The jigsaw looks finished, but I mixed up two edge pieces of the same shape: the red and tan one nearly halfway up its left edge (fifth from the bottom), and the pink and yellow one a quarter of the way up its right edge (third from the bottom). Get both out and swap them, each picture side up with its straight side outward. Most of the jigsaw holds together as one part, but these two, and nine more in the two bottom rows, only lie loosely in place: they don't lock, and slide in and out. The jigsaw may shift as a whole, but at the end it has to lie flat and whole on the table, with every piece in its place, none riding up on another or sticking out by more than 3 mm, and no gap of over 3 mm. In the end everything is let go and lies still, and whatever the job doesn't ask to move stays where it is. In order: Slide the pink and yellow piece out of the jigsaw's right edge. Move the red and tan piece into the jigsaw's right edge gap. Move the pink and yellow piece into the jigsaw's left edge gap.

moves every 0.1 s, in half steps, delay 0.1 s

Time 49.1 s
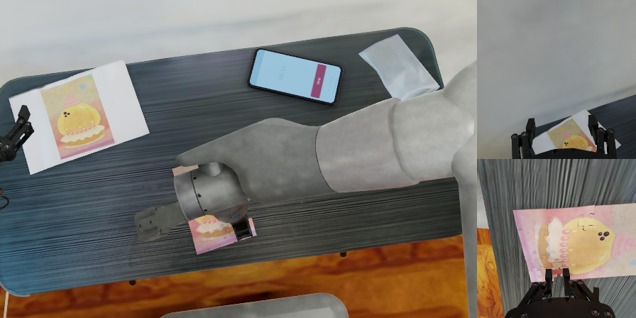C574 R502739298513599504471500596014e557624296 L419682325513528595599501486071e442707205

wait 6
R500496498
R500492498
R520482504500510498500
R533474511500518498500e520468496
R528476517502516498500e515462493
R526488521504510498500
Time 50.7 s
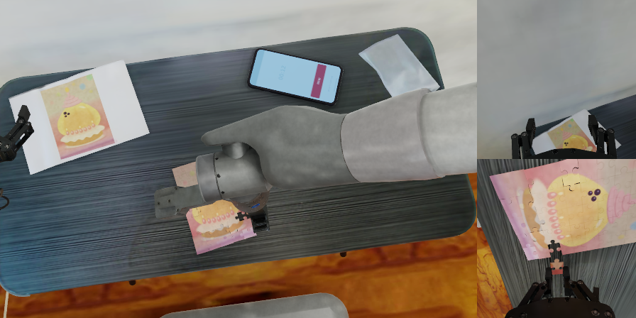C574 R511736300515599501486501599014e562620296 L419682325513528595599501486071e442707205

R511500513504504498500
R507500509502504500500
R504504502
R502510500
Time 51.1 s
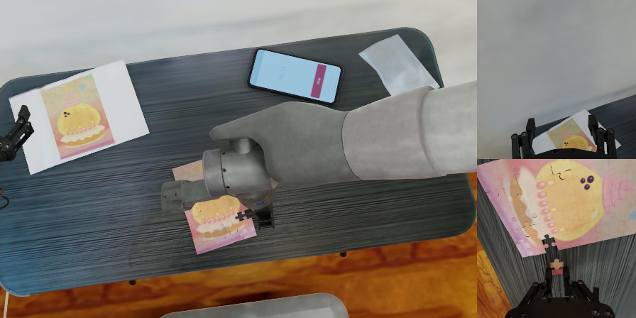C574 R513737302516599502489500599014e562618295 L419682325513528595599501486071e442707205

R500508500e490498499
Re490494499
R497496506
R497496506
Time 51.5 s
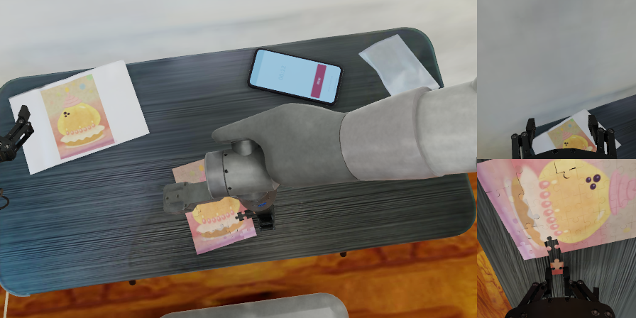C574 R514739301516599501490501599014e561618295 L419682325513528595599501486071e442707205

R498498504
hold
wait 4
R496502500500502500500
R492504499500504500500
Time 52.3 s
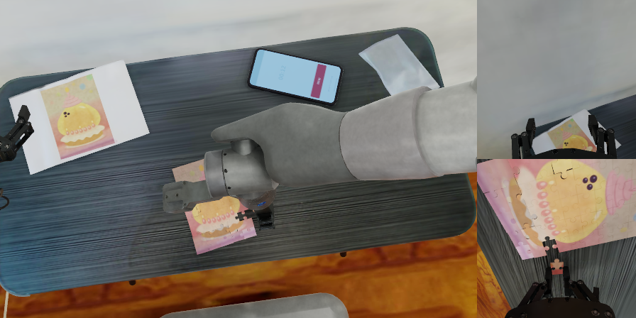C574 R513738302516599501490500600014e561618295 L419682325513528595599501486071e442707205

R490506495
R491504493
R493502493
R492502495
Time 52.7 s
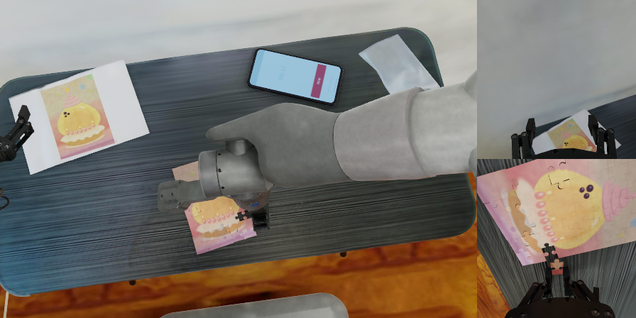C574 R511739301516599501491500600014e560619295 L419682325513528595599501486071e442707205

R497502494
R499502490
R501502490
R501502490
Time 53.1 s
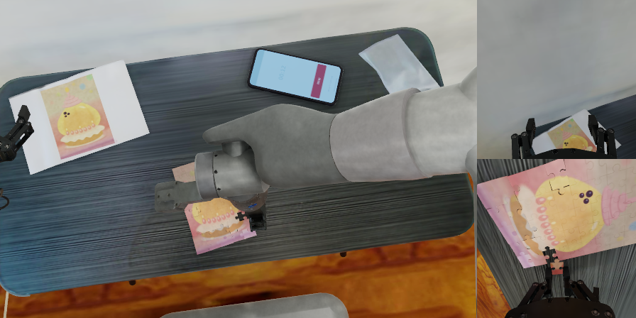C574 R510739301516599502492500600014e559619295 L419682325513528595599501486071e442707205

R499502492
R497502494
R498502496498492500500
R500502500498484500500
